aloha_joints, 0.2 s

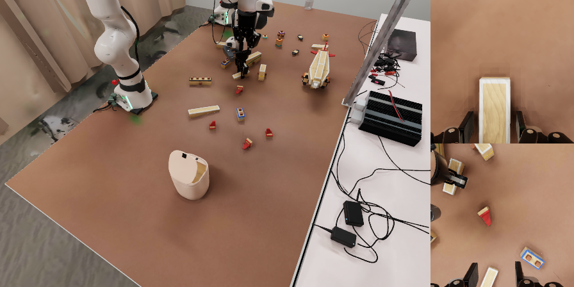R joints 21 1 9 -116 -1 116 -43, 477 -250 287, 0 0 -100, 96 -29 0, 45. L joints -55 48 -5 -87 6 134 70, 383 -68 15, 1 0 -100, -75 66 -1, 50. Camera 861 -1146 848, -33 52 -78, 87 50 -3
[-0.954, 0.843, -0.083, -1.522, 0.112, 2.346, 1.220, 0.56, 0.361, 0.014, 0.163, -2.027, -0.011, 2.030, -0.744, 0.50]

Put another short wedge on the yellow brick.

[-0.954, 0.843, -0.083, -1.522, 0.112, 2.346, 1.220, 0.51, 0.361, 0.014, 0.163, -2.027, -0.011, 2.030, -0.744, 0.50]
